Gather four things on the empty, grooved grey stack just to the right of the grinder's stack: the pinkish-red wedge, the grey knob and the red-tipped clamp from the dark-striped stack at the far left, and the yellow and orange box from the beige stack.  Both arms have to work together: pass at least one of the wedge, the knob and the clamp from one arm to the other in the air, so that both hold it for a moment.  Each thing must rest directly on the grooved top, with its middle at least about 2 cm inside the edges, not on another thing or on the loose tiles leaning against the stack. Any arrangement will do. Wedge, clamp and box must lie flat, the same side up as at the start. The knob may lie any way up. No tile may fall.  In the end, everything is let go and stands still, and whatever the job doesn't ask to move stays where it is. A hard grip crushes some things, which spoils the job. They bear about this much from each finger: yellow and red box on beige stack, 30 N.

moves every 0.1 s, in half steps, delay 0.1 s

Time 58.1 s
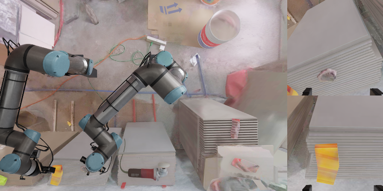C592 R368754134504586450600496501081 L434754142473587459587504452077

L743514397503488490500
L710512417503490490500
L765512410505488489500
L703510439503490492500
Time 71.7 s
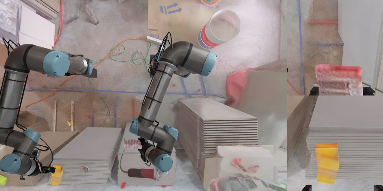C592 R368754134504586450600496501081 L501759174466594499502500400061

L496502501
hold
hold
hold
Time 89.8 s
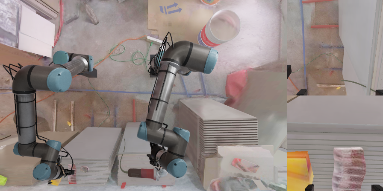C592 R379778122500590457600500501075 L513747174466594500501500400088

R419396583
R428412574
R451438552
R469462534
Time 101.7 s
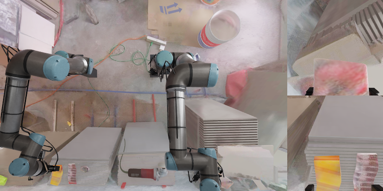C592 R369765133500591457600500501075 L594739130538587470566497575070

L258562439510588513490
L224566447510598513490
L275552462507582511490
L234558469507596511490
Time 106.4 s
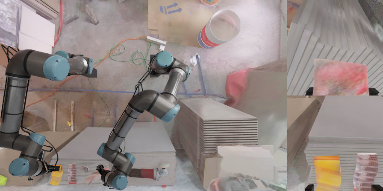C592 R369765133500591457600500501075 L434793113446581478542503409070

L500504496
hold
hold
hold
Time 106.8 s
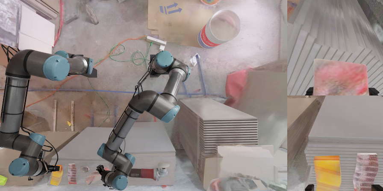C592 R369765133500591457600500501075 L434794113446581478542503409069

hold
L500500502
L500502502
L500504502
L500506502
L500506502
L500508500
L500508500
L500510500
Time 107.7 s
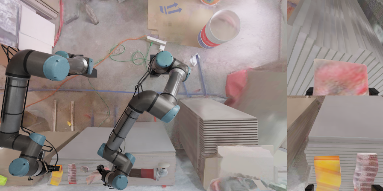C592 R369765133500591457600500501075 L434794113446581478542503409070

L500510500
L500512502
L500512502
L500512502
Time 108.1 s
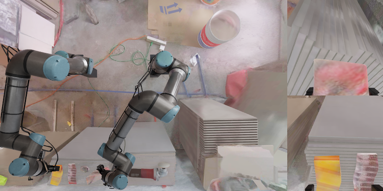C592 R369765133500591457600500501075 L434795113446581478542503409070

L500512500
L500512500
L500512500
L500512500
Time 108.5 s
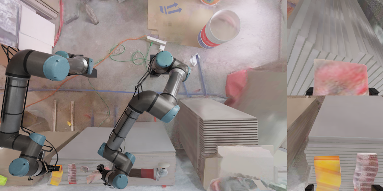C592 R369765133500591457600500501075 L434796113446581478542503409070

L500510502
L500510502
L500510502
L500510500
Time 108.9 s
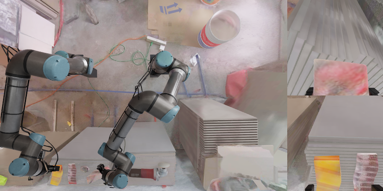C592 R369765133500591457600501501075 L434797113446581478542503409069

L500512500
L500512500
L500514502
L502516502
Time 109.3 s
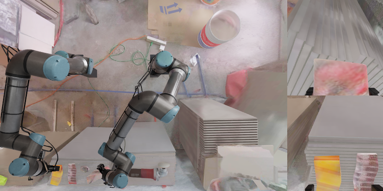C592 R369765133500591457600500501075 L434797112446581478542503409069

L500500500
L500500500500500500490
L500498500
hold
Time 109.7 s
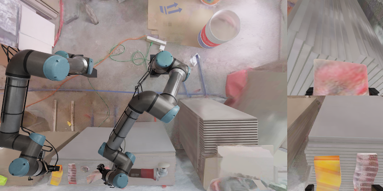C592 R369765133500591457600500501075 L434797112445581477542503409070

L500498500500500500519
L500498500500500500519
L500498500500500500519
L500498500500500500519
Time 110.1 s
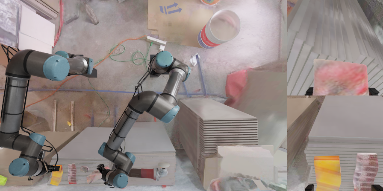C592 R369765133500591457600500501075 L434797112445581477542503409077

L500476500500500500518
L502456502
L510418515
L518386531
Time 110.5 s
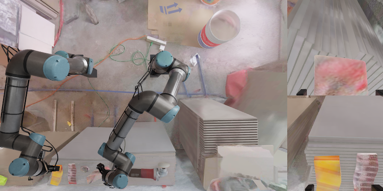C592 R369765133500591457600500501075 L434793113445581478542503409088

L535374557
L549370579
L560376596
L567380607
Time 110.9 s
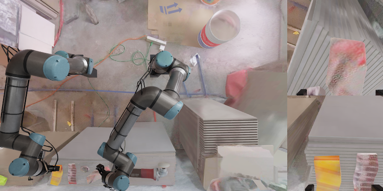C592 R369765133500591457600501501075 L438779119445581477542503409088

L571382612
L572382614
L564398603
L555412590
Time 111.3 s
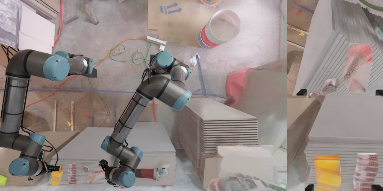C592 R369765133500591457600501501075 L446764132445581477542503409088

L538440563
L525464539
L513482522
L507492511
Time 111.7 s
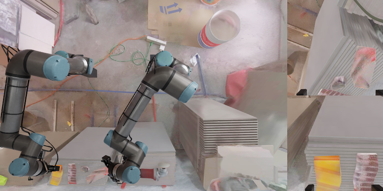C592 R369765133500591457600500501075 L451757140445581477542503409088

L503498504
hold
L498504498
L497504496
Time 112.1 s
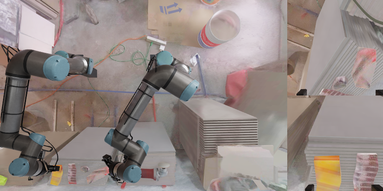C592 R369765133500591457600500501075 L451757141445581477542503409088

L497504496
L497504496
L497502496
hold
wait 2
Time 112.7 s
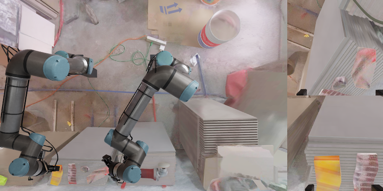C592 R369765133500591457600500501075 L451757140445581477542503409088

hold
hold
hold
hold
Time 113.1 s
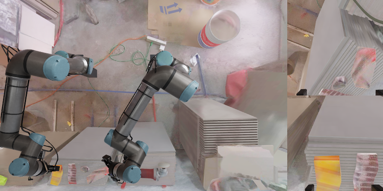C592 R369765133500591457600500501075 L451757140445581477542503409088

hold
hold
hold
hold
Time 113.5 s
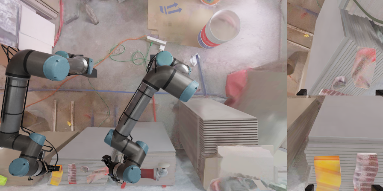C592 R369765133500591457600500501075 L451757140445581477542503409088

hold
hold
hold
hold
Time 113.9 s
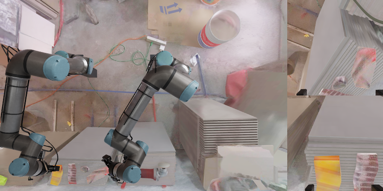C592 R369765133500591457600501501075 L451757140445581477542503409088

done
